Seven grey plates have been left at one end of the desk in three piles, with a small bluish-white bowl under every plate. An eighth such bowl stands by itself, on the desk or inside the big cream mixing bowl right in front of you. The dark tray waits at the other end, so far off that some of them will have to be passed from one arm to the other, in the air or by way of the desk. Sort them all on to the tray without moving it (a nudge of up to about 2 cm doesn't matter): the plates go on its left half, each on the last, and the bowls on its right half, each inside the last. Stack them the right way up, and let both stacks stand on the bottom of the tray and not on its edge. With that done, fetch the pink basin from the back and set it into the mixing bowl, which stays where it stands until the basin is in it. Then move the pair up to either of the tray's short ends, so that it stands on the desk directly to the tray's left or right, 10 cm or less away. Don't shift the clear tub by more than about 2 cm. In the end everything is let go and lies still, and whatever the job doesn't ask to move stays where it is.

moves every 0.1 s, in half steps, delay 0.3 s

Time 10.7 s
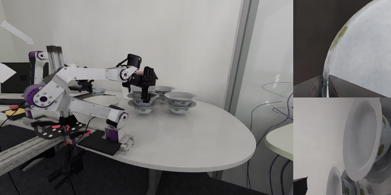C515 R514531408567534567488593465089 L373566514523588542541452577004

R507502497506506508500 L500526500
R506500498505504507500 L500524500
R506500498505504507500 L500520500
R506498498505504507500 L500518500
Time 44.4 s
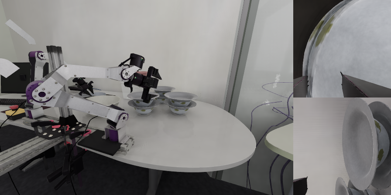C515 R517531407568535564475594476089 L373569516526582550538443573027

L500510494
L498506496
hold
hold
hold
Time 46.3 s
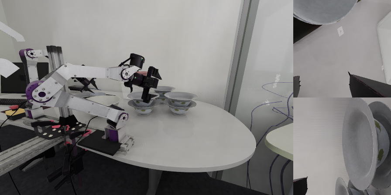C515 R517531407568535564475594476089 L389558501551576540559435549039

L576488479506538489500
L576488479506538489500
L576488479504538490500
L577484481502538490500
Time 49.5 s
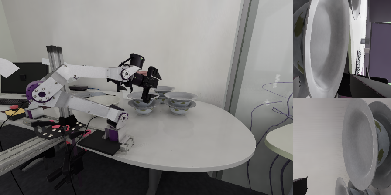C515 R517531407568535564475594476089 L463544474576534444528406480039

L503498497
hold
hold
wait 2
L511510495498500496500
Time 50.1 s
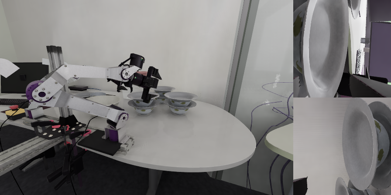C515 R517531407568535564475594476089 L463544474575534444528406480039

L522522491
L528532484497500497500
L530534483
L529536481
L531536481
L529532481
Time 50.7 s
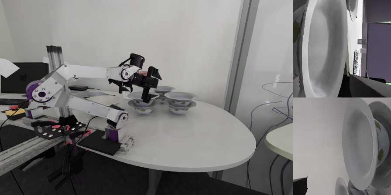C515 R517531407568535564475594476089 L467546473577532444525405480039

L525528483
L517522489498500501483
L512516493500500500483
L507512497500498500468
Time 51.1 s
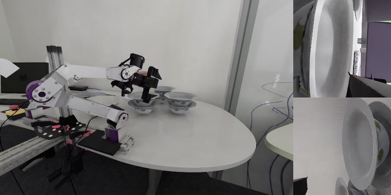C515 R517531407568535564475594476089 L473552469576531443524405481039

L504508500500498500476
L501506502501500502490
hold
hold
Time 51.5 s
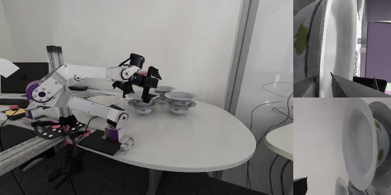C515 R517531407568535564475594476089 L475554467576530443524405482007

hold
L500490500
L500476500499498498498
L500464500
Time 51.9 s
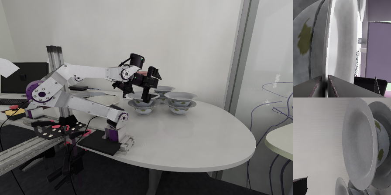C515 R517531407568535564475594476089 L475554467576530443524405482003

L500450500
L500442500500502496498
L500436500499502492498
L500452500499502492498
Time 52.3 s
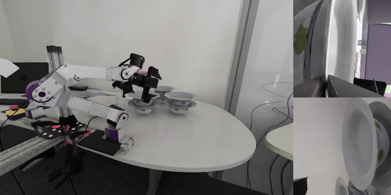C515 R517531407568535564475594476089 L475553467576531443526405483003

L500472500
L501482502
L498484501
L498486501
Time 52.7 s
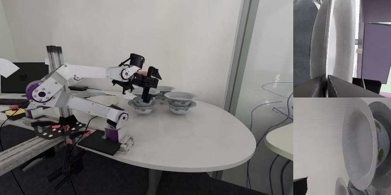C515 R517531407568535564475594476089 L476546467577529443525404484003

L497488499
L498488501
L500490500
L500494500
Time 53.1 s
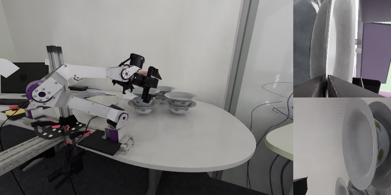C515 R517531407568535564475594476089 L476545467577529443524404484003

hold
hold
hold
hold
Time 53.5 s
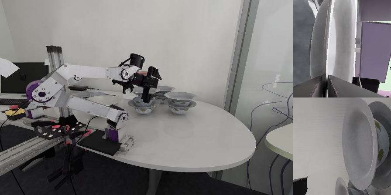C515 R517531407568535564475594476089 L476544467577528442523404484003

hold
L475490513500490500498
L451478523500480500498
L431472531503472501498
L425470534504470498498
L425476529502470499498
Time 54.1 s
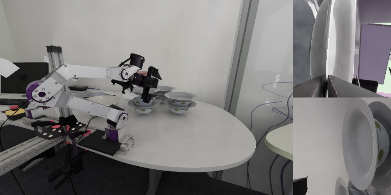C515 R517531407568535564475594476089 L474544468579528445524404486003

L425484529502470499498
L424488530502472499498
L424488530502472499498
L426490531502470499498
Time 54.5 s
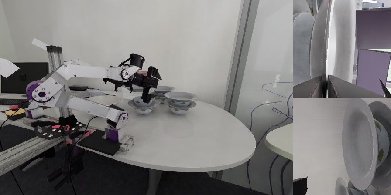C515 R517531407568535564475594476089 L461540474588528461526404490003

L426490531504470498498
L426492531503470497498
L425492534501468497498
L424494532501468497498
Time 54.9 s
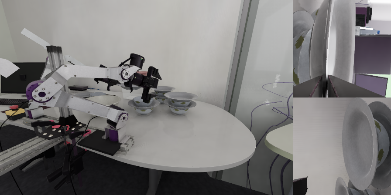C515 R517531407568535564475594476089 L447538479594528478527404495003

L424494532503470497498
L424496530503470497498
L424498532503470497498
L424500532503470497498
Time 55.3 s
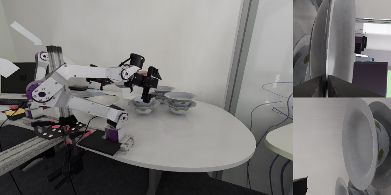C515 R517531407568535564475594476089 L435537484596526495526404501003

L424502532503470497498
L424504530503468497498
L424506530505468496498
L424506530505470496498
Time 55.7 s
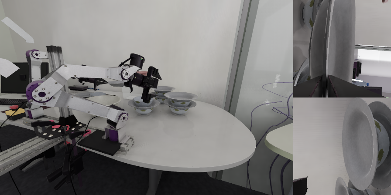C515 R517531407568535564475594476089 L421537489596524513523403505003

L424508532503470497498
L423510534504468498498
L423510534502468499498
L426510535502468499498
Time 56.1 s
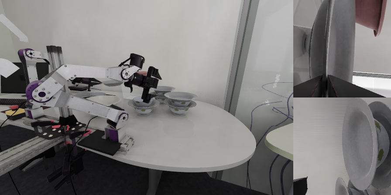C515 R517531407568535564475594476089 L407538495593521531519402508003

L427510537503468501498
L425512538502468504498
L425512538499468503498
L426512540499468503498
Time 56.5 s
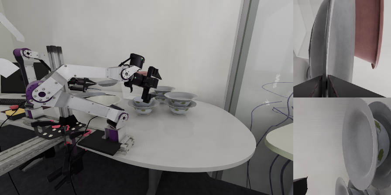C515 R517531407568535564475594476089 L393540500585520549517402511003

L428514541500468504498
L428516541500468504498
L428518541498468505498
L426522542495468504498
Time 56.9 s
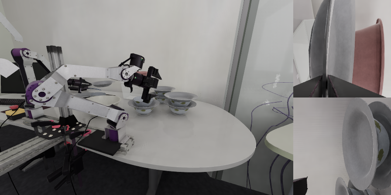C515 R517531407568535564475594476089 L379543507574522564516403516003

L428522541495468504498
L429524543493468505498
L429522543495468504498
L429524543495470504498
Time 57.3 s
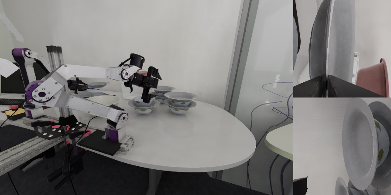C515 R517531407568535564475594476089 L366546514559526577515403521003

L431526542493470505498
L431528542493470503498
L433530541494470502498
L434538539493470503498
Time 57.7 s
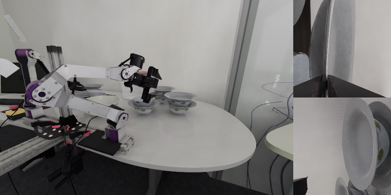C515 R517531407568535564475594476089 L352552522540531586513405529003

L436540538494472502498
L459524526497482503498
L467528520499486503498
L470532521499488503498
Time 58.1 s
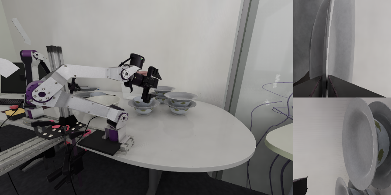C515 R517531407568535564475594476089 L340558529523537590508407536003

L465538521498486501498
L475526513498490501498
L486520508501494502498
L490518508
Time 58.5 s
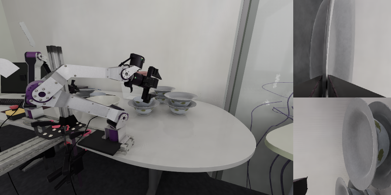C515 R517531407568535564475594476089 L334564532515539591506408538003

L492522506
L493522503
L493518503
L491518504
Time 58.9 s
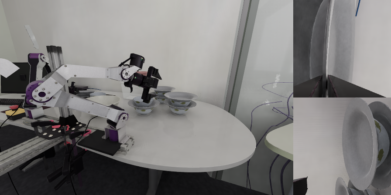C515 R517531407568535564475594476089 L333568533513539591505408539003

L492518501
L492518501
L492512501
L492506501501496502516
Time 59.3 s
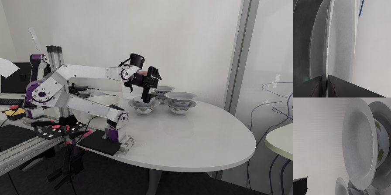C515 R517531407568535564475594476089 L333571533513539591505408539003

L492504501499496503516
L492506501499496503511
L494506500
L494506500
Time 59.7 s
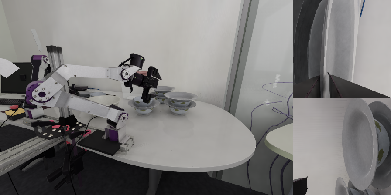C515 R517531407568535564475594476089 L333572534513538591505408538011

L496504500
L498504501
hold
hold
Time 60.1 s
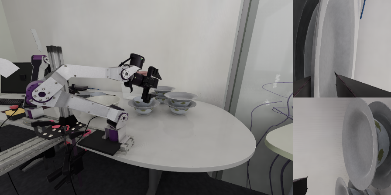C515 R517531407568535564475594476089 L332573534511539592505408538017

hold
hold
L497496471
L494492444
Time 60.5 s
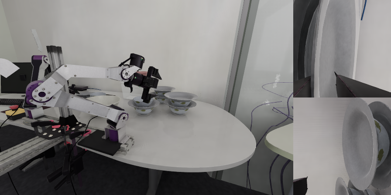C515 R517531407568535564475594476089 L332573534511539592505408539017

L498480429
L508466432500504500500
L530464442498510501500
L547470448494514500500
L562476452494518500500
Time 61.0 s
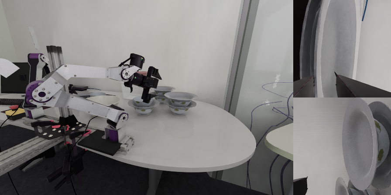C515 R517531407568535564475594476089 L331571525510539591504408539017

L568476454494518502500
L568478456494518502500
L569480458493518503500
L568482461492518501519
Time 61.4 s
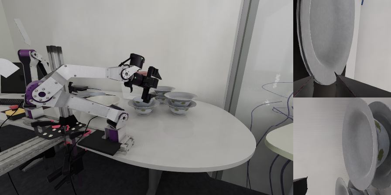C515 R517531407568535564475594476089 L338566517516542590507409541017

L569480462494520500519
L570480464494518502510
L570480464494518502500
L572480465494518502500
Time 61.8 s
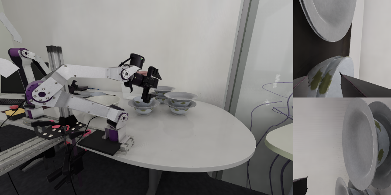C515 R517531407568535564475594476089 L352562508527547584514412545030

L570482464493518503500
L572482465493520503500
L570480466494518502500
L570480466494518502500
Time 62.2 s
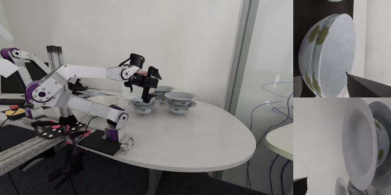C515 R517531407568535564475594476089 L364559502535551578522414547035

L570482464493518503500
L570484464493518503500
L570484466493518503500
L570484466493518503500
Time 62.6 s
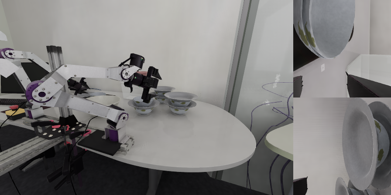C515 R517531407568535564475594476089 L377555496542556572529417547035

L570484466493518505500
L570488464492518506500
L570490464492518506500
L570492464492518506500
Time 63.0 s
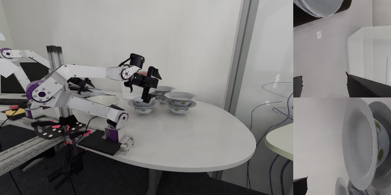C515 R517531407568535564475594476089 L390551490549559565536419547035

L569494462492518508500
L569496462492518508500
L569496462492518508500
L569500462492516508500
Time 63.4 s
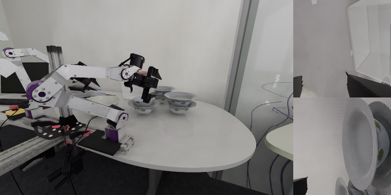C515 R517531407568535564475594476089 L403548484554563556544422545035

L568502461492516508500
L567504459492518508500
L566504461493518509500
L568504461493516509500
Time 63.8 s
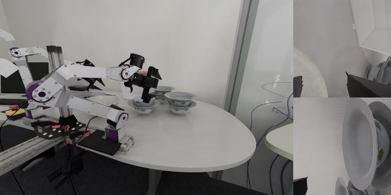C515 R517531407568535564475594476089 L415546478556567549551426543035

L569506458495518509500
L567508459495518509500
L565508459493516509500
L567508459493516509500
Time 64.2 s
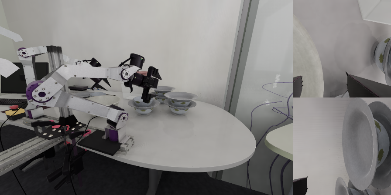C515 R517531407568535564475594476089 L427545471558571540559429540035

L569506458495518509500
L569508458495518509500
L567510459493518509500
L567512459496518510500
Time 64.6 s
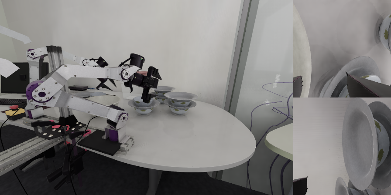C515 R517531407568535564475594476089 L442545464558575531566434535035

L567514459496518510500
L544512471497512508500
L537514476496512506500
L537514476497512508500
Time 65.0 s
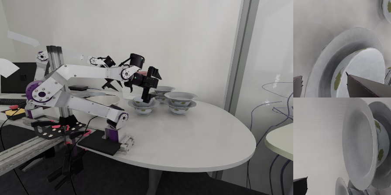C515 R517531407568535564475594476089 L453545458558578524572437530035

L541510474498510505500
L526512480498508505500
L519516483498506505500
L518514486498506505500
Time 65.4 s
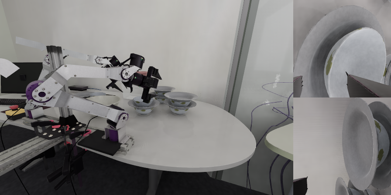C515 R517531407568535564475594476089 L462545453557580519576440525035

L520516485498506505500
L516516487497506503500
L514514487497506503500
L512514488498506505500
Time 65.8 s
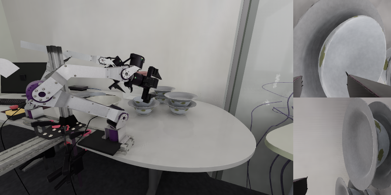C515 R517531407568535564475594476089 L466546451556581517578442523035

L513512486498506505500
L512512486497504503500
L506512489
L501510491
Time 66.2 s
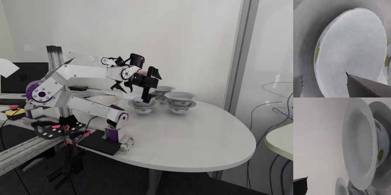C515 R517531407568535564475594476089 L469547450555582515579443521035

L500508494
L500506494
L497508493
L497508493
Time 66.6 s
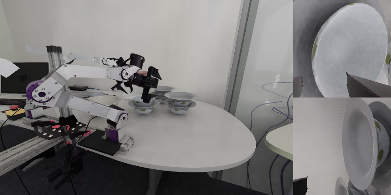C515 R517531407568535564475594476089 L471548449555582514580443521035

L498506494
L498504496
L499504498
hold
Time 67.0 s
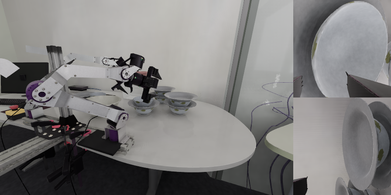C515 R517531407568535564475594476089 L471548449555582514580443521035

hold
hold
hold
L504514500500500506500
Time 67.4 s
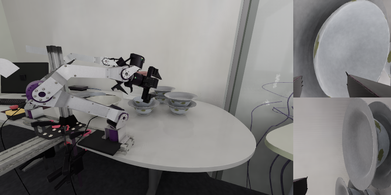C515 R517531407568535564475594476089 L471548448555583513580444520035

L512528502498500512500
L518538501498500512500
L519540505499500509500
L521542504
L523542508499500503500
L520538507
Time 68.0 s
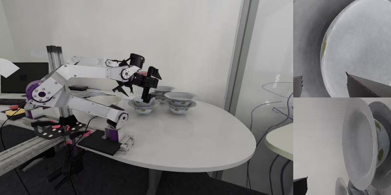C515 R517531407568535564475594476089 L472554448549586512584450521035

L518532507
L516522506502500499487
L514512507501500497487
L510504504501500497470
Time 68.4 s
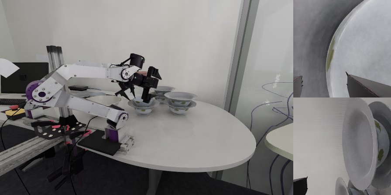C515 R517531407568535564475594476089 L475562449546588511585453521035

L508498503501500497476
L504494505501500497490
L503496503
L503496503
